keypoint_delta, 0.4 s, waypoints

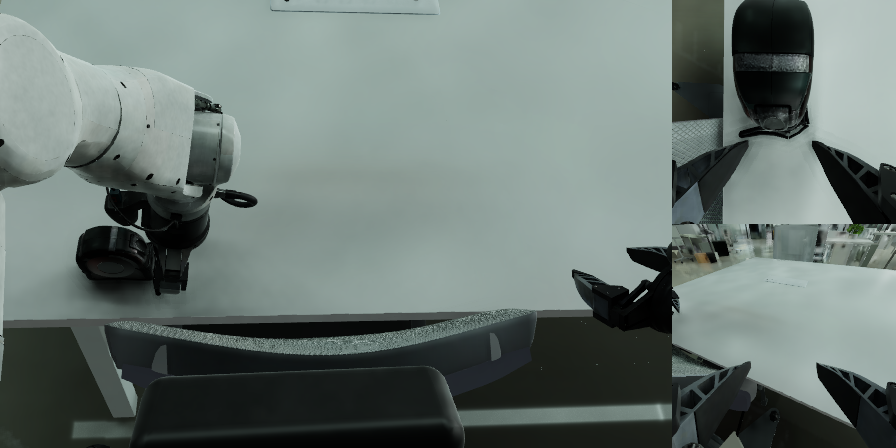R 387 713 382, -37 60 71, 90 2 44, 80. L -146 837 438, -17 99 -1, -4 0 100, 79. Camera 856, 7 85 51, 100 -8 0

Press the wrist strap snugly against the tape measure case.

L494502501498500505499500496
